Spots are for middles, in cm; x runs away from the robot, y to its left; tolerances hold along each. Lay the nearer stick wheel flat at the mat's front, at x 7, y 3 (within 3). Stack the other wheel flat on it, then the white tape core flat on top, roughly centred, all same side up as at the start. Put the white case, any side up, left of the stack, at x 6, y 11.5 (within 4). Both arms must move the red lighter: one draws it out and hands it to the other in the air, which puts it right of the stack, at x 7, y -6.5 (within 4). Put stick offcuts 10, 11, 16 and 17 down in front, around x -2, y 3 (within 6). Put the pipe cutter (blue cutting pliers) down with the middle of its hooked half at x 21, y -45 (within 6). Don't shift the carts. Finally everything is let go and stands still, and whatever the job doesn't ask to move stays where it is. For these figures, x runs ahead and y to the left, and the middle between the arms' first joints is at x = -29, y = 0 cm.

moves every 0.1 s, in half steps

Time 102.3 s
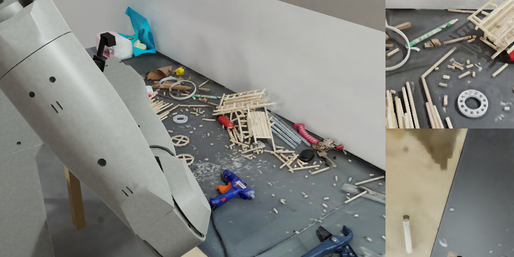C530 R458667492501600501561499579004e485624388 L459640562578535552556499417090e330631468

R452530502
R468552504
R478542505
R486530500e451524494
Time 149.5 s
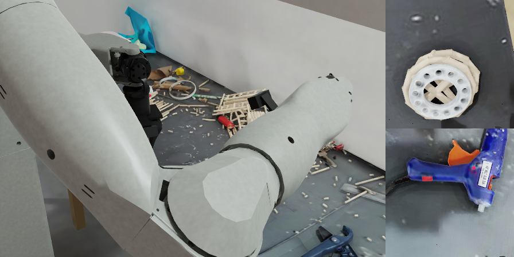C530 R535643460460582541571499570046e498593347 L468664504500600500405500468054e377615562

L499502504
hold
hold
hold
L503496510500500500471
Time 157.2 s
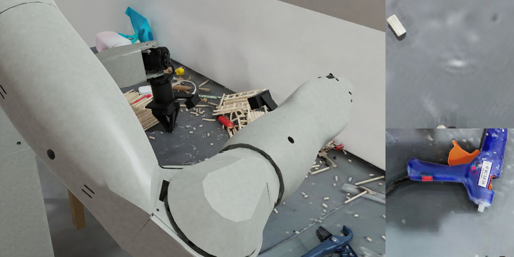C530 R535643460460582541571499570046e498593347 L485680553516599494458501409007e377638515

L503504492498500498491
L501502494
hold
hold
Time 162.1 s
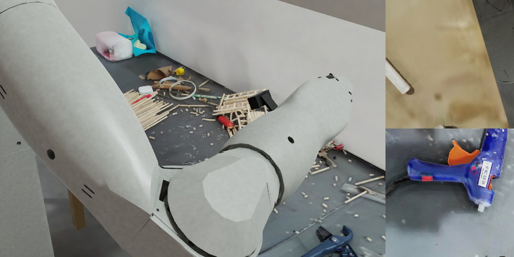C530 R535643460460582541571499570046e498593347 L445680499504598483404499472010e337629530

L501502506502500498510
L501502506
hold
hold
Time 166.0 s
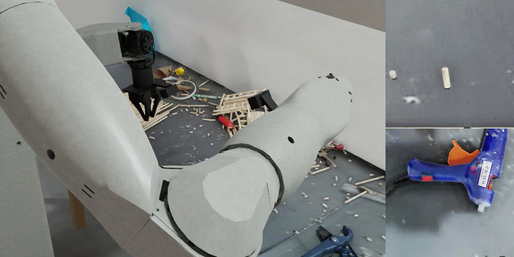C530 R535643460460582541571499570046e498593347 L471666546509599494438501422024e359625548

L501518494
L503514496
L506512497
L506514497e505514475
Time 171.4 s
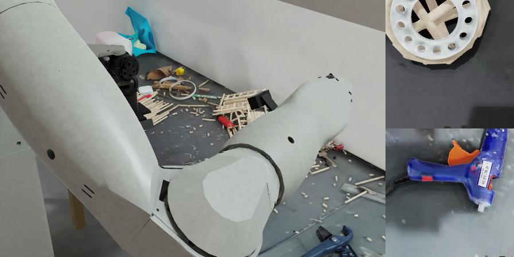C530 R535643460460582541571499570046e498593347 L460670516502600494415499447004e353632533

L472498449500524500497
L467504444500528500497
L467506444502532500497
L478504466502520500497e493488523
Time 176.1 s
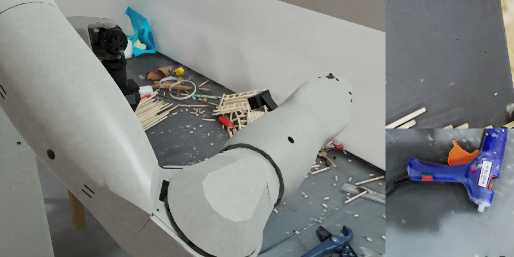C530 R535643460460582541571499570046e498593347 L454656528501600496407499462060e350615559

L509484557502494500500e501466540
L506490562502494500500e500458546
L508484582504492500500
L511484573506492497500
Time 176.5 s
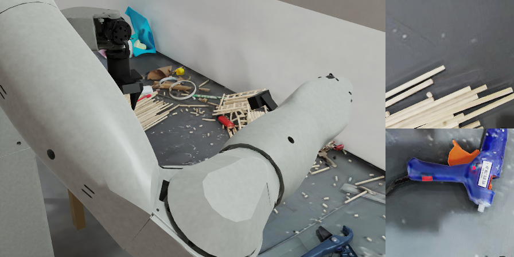C530 R535643460460582541571499570046e498593347 L454654540500600496409498458060e349609566

L512490563504494498500
L508496564502496500500e502464534
L509494573502494502500e503456540
L509488571504494501500
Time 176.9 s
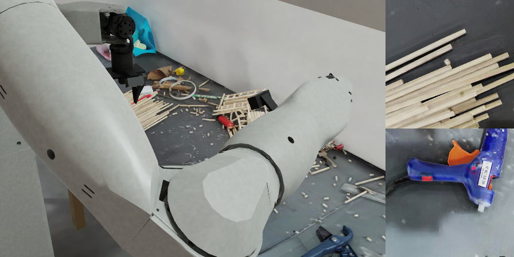C530 R535643460460582541571499570046e498593347 L454655547498600494410496456060e349604570

L515484575505492495500
L511494569502494498500
L507502572500494500500e501468526
L505502558502494500500e503466528
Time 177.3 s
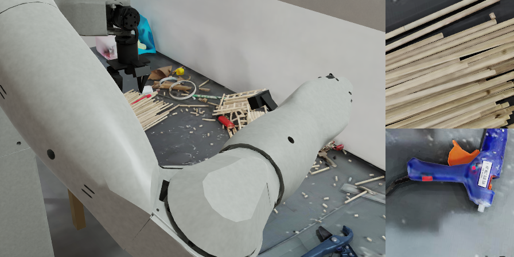C530 R535643460460582541571499570046e498593347 L457654561500600495412498452060e349601574

L506490568506494499500
L514488579506492499500
L514490581502492500500
L509494557e506476517
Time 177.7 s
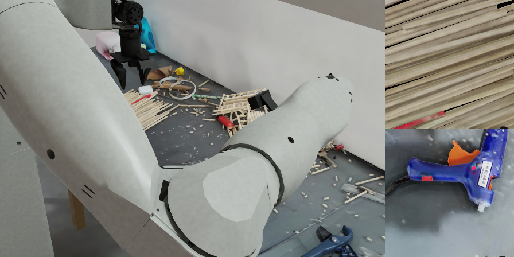C530 R535643460460582541571499570046e498593347 L458654576499600497415498447060e350596577

L509494555502494498500e506474519
L509492571504494498500
L512492583504492498500
L510494563504494500500
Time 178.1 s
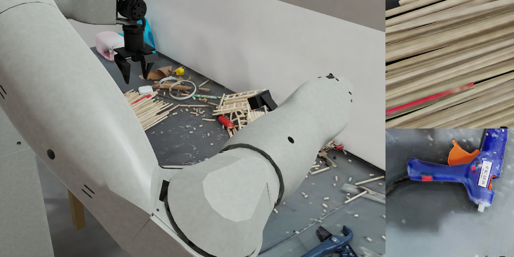C530 R535643460460582541571499570046e498593347 L459655585499600497417498444060e351594579

L509492557502494500500
L512494567500494498500e516478516
L514492577502494498500e518476518
L512486565504494498500
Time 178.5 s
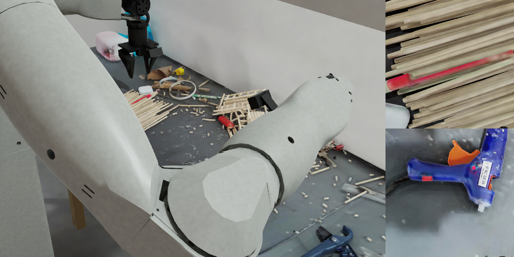C530 R535643460460582541571499570046e498593347 L461655596499600497419498442060e354591582

L510488563504494498500
L511496569502494500500
L512496577502492500500
L513492555502494498500
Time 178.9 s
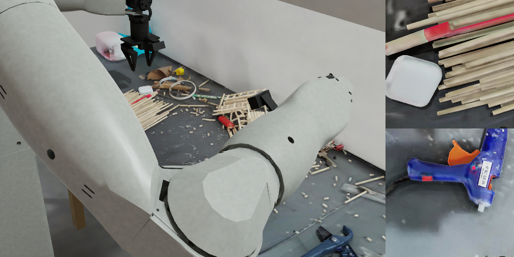C530 R535643460460582541571499570046e498593347 L461655612498600499423498437060e358590583

L514502545502496498500
L512512545502496498500e523492507
L514514547e525492507
L508502531
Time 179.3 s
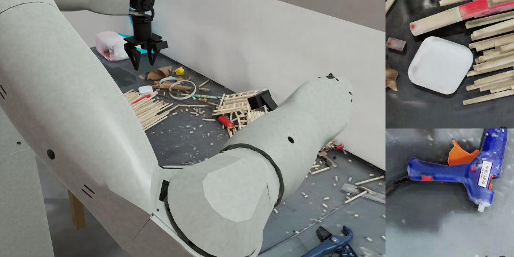C530 R535643460460582541571499570046e498593347 L462658619499600500424499435060e361589584

L508504517
L509514505
L508512501
L508510499
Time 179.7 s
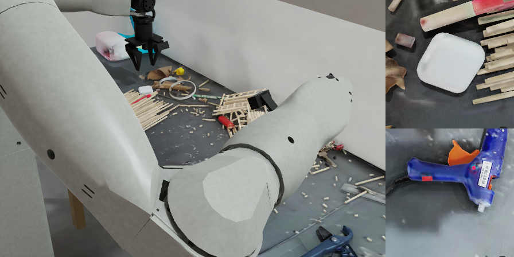C530 R535643460460582541571499570046e498593347 L463659620499600500424499435060e362590583

L504512501
L502514502
L504516500
L504516500
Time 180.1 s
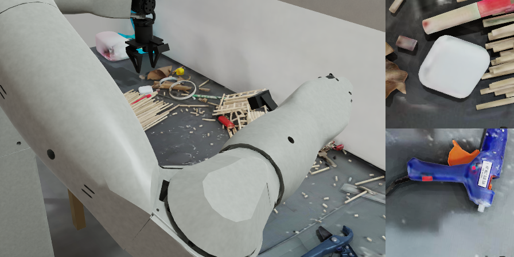C530 R535643460460582541571499570046e498593347 L463661621500600500424500435060e363590583

L504516500
L502512500
L502506500
hold
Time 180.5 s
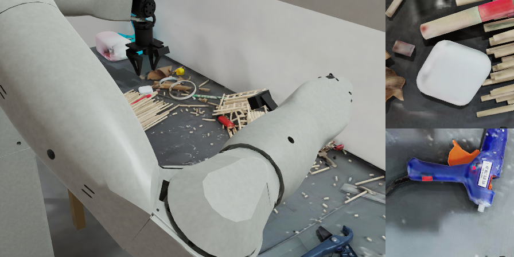C530 R535643460460582541571499570046e498593347 L463663621500600500424500435060e363591582

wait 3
L502502502500502500500
L500504502500506500500
L500510500500514500500
L500516498500520500500
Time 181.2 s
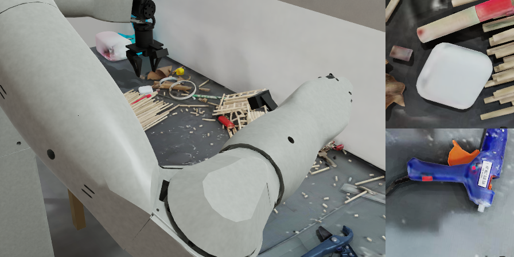C530 R535643460460582541571499570046e498593347 L463665621500600500421500439060e363592582

L498520498500526500500
L498524496500530500500
L498524496500532502500
L500524498500534500500
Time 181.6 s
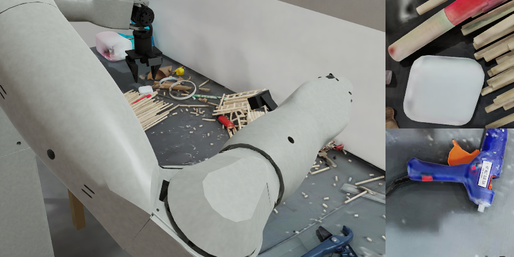C530 R535643460460582541571499570046e498593347 L462670620499600500410499457060e364592582

L502518500500530500500
L500514500500526500500
L502518502500514500500
L502522502
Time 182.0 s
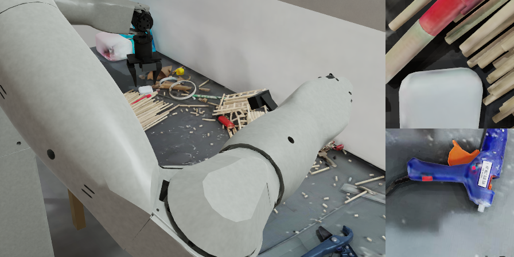C530 R535643460460582541571499570046e498593347 L462675620499600500403499474060e365593582

L502524500
L502522498
L500512498500500500487
L500504498500500500487
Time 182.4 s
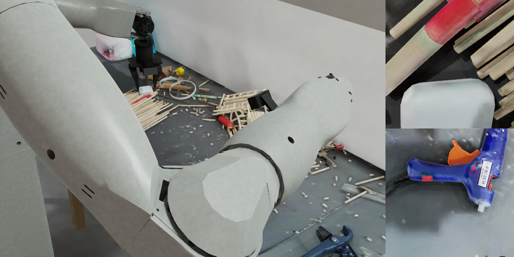C530 R535643460460582541571499570046e498593347 L463677620500600500404500474054e366594581

L500500500500500500494
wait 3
L500502500
L500506500
L500504500500500500492
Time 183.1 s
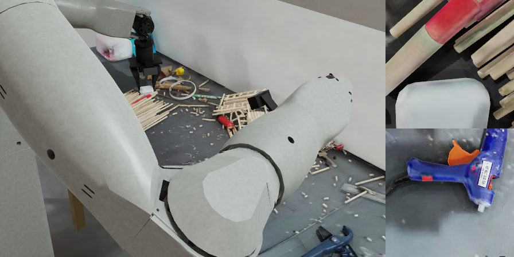C530 R535643460460582541571499570046e498593347 L463677620500600500404500474046e366594581

L500504500500500500492
L500504498500500500494
L500502498500500500494
L500502498500500500494
L498500502500500500504
L497498504
L497486504
L499476504
L499456504
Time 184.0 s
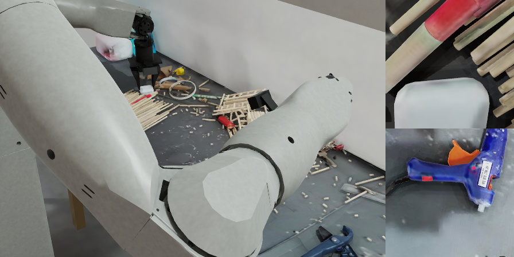C530 R535643460460582541571499570046e498593347 L462677620500600500403500474045e365593581

L497440504
L499454506
L503474512
L501490506
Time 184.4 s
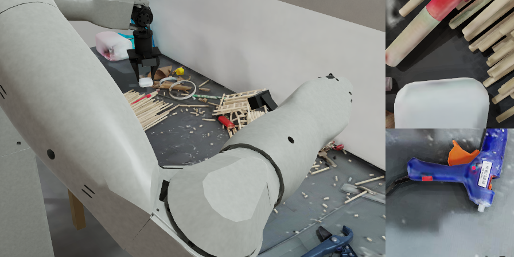C530 R535643460460582541571499570046e498593347 L462670621500600500403500475045e364591583

L500494502
L498496502
L498496502
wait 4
L499498488
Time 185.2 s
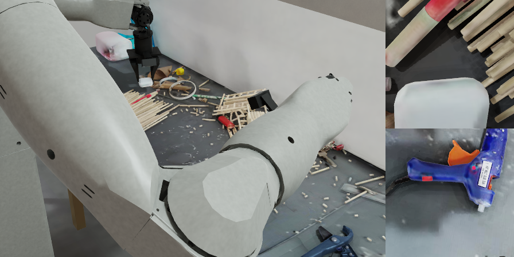C530 R535643460460582541571499570046e498593347 L462670620500600500403500474045e363591583

L497500478
L496498452
L492502433
L493504446
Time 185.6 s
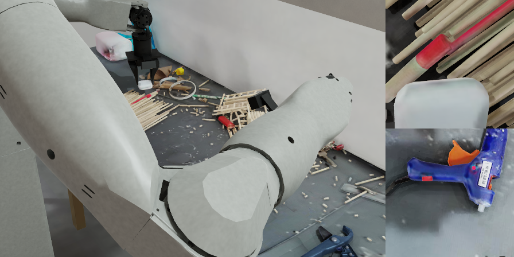C530 R535643460460582541571499570046e498593347 L462669611500600500403500474045e360591582

L492502449
L490500439
L489498427500498500500
L492502449
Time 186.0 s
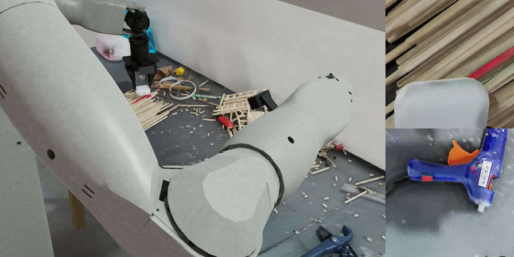C530 R535643460460582541571499570046e498593347 L461668601501600501404501472045e357591582

L492504451
L492500438
L489500429
L493502446
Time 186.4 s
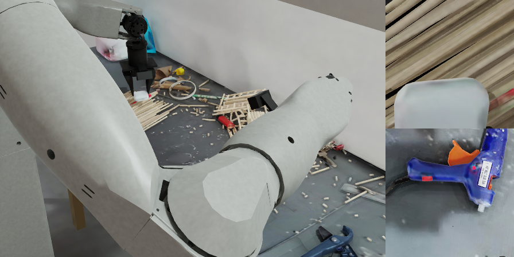C530 R535643460460582541571499570046e498593347 L461668590501600500404501472045e354592581

L490506449
L492500438500498502500
L491500427
L497500446
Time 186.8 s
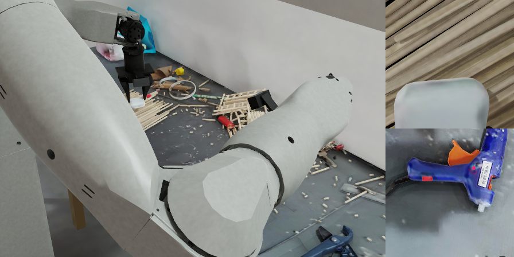C530 R535643460460582541571499570046e498593347 L459668578500600500404500470045e353593580

L495504446
L496500436
L493502424500500500500
L497502440
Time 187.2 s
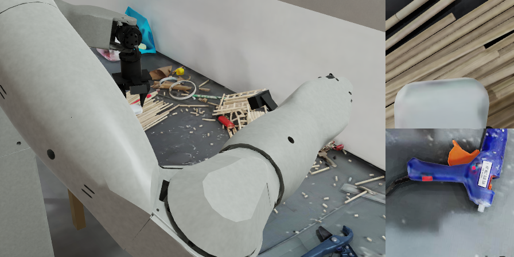C530 R535643460460582541571499570046e498593347 L458668565500600500404500471045e352595578

L495502444
L494500438
L495500426502498500500
L497500440
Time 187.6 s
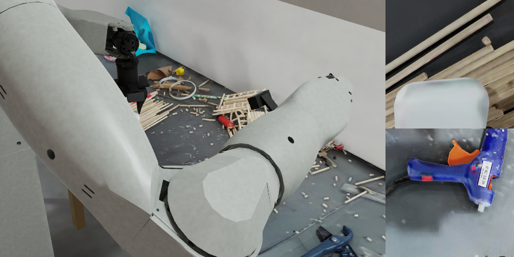C530 R535643460460582541571499570046e498593347 L457668554499600501405500469045e352598577

L498502438
L496500436
L495498426
L497498442
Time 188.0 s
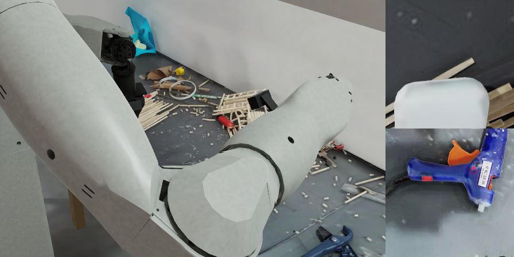C530 R535643460460582541571499570046e498593347 L456668544499600501405500468045e353600575

L499502440
L496502436500498498500
L497502426
L495502440
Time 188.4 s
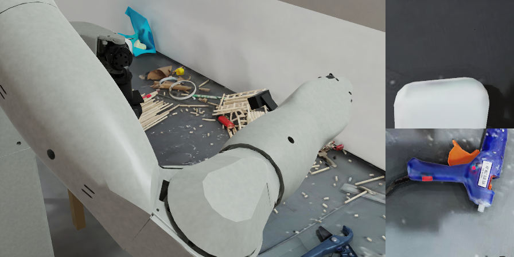C530 R535643460460582541571499570046e498593347 L455668530500600501405500468045e355604572

L497516444
L497530444e506538465
L499524460e502532469
L494524468
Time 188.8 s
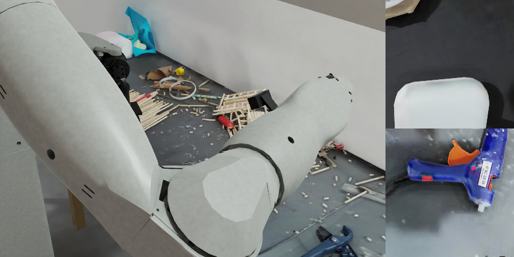C530 R535643460460582541571499570046e498593347 L455671522501600501405502469045e357609567

L497522490
L500522504
L502520504
L502520502e492518481
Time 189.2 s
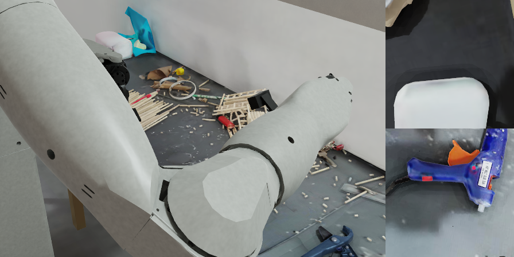C530 R535643460460582541571499570046e498593347 L454676522500600500405500468045e356611566

L502520498e491520475
L497516492498500500514
L495508493498500502513
L497504494500500502509
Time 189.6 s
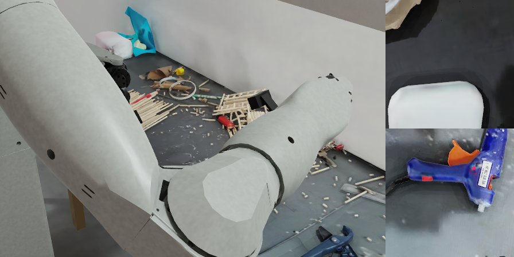C530 R535643460460582541571499570046e498593347 L454678522500600500405500468056e355613563

hold
hold
hold
L500496502
L500490500
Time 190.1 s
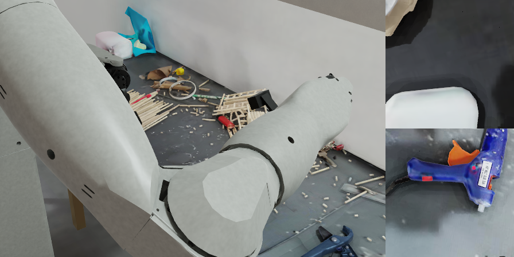C530 R535643460460582541571499570046e498593347 L454678521500600500405500468057e355613563

L500480500
L502470502
L504452501
L503440506e499488512
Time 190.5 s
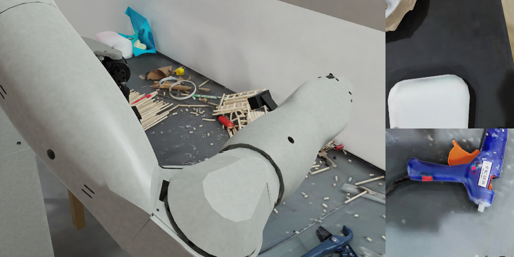C530 R535643460460582541571499570046e498593347 L454672520498600499405498469057e356612564

L503460506e497494506
L504484503
hold
hold
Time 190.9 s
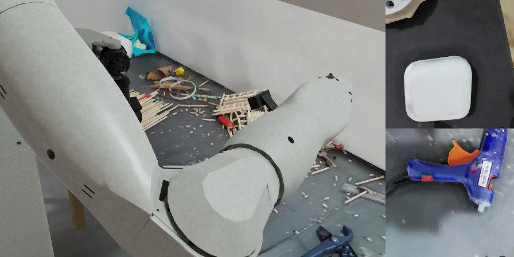C530 R535643460460582541571499570046e498593347 L455667521500600500405500469057e356611565

hold
hold
L507496507500500498474
L518490512500498498473
L539482523500498496486
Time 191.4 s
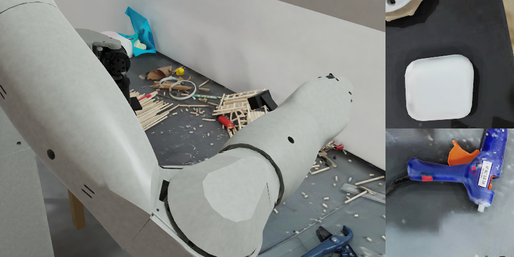C530 R535643460460582541571499570046e498593347 L455667522500600500405500468029e357611565

L558474531499496494500
L558472529499496494500
L559478525497498494500
L562484527497496494500
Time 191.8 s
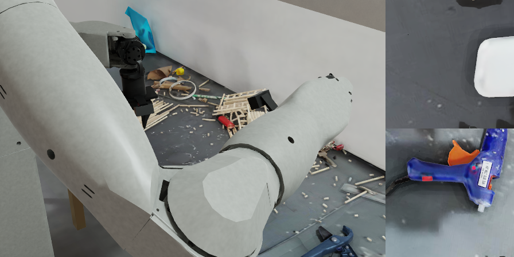C530 R535643460460582541571499570046e498593347 L466663528503600499406503465029e363611566

L569486534499494492500
L553486522499498494500
L556488525499498494500e537494506
L562494529497496494500e541496503
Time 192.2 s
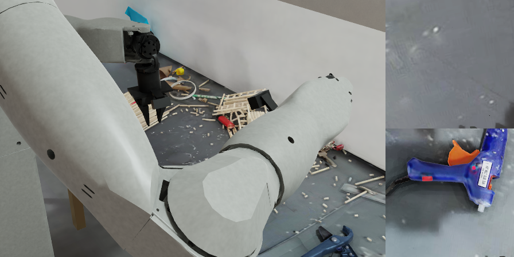C530 R535643460460582541571499570046e498593347 L476662533506600498407505463029e369612566

L573492539499494492500
L553492524499496494500
L555492521499498494500
L562496527497496492500
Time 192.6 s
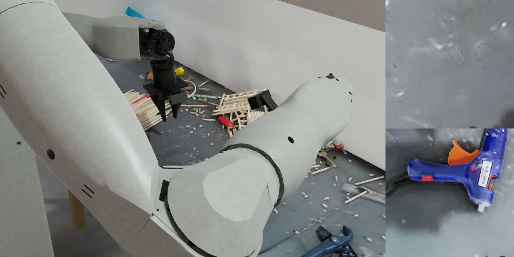C530 R535643460460582541571499570046e498593347 L485662538509600498408508461029e375612565

L575494533497494492500
L553492524499496494500
L555492521499498494500
L564494526497498492500
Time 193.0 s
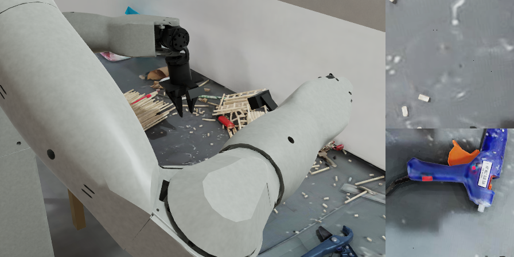C530 R535643460460582541571499570046e498593347 L498662545514599498410511458029e384612563

L573498533497496492500
L556492525499496494500
L555492521499496494500
L560496527497496494500
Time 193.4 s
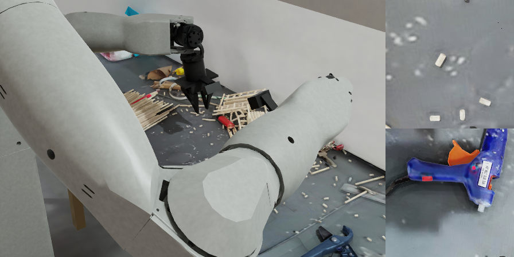C530 R535643460460582541571499570046e498593347 L509662551517598498412514455029e391612561

L563496524497496492500
L557492523499496492500
L534492512
L525500505
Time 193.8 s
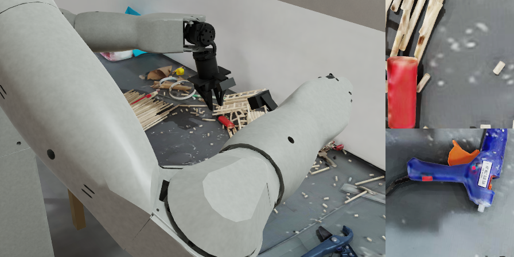C530 R535643460460582541571499570046e498593347 L517662555520598498413517453029e398612559

L525504507
L527506509498498498500
L527500507
L523498503
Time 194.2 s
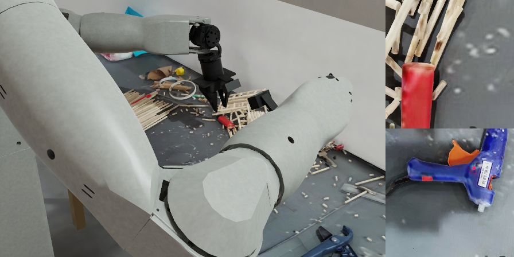C530 R535643460460582541571499570046e498593347 L521664557521598497414517452029e401612558

L521498504
L521498504500500496500
L521500504
L517500504
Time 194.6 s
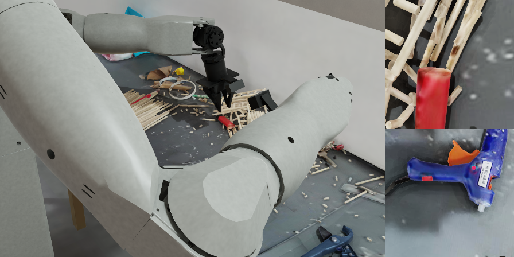C530 R535643460460582541571499570046e498593347 L524665558522598497414518452029e403612557

L512498503
L508494501
L506492499
L506494499
L506494499
L506494499
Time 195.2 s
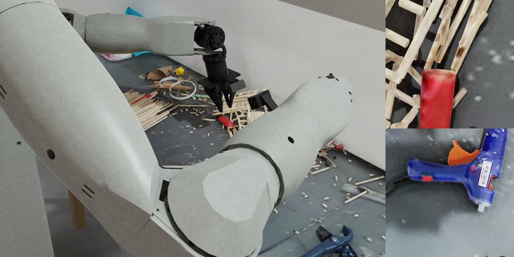C530 R535643460460582541571499570046e498593347 L524665558522598497414518452029e404611557

L504494500
L502496500
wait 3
L500502500
L500506502500504500500
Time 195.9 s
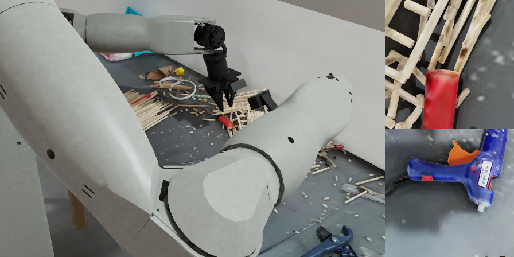C530 R535643460460582541571499570046e498593347 L525665558522597497414518453029e404611557

L499512504500510500500
L497518508500512500500
L499520508500508500500
L500520504
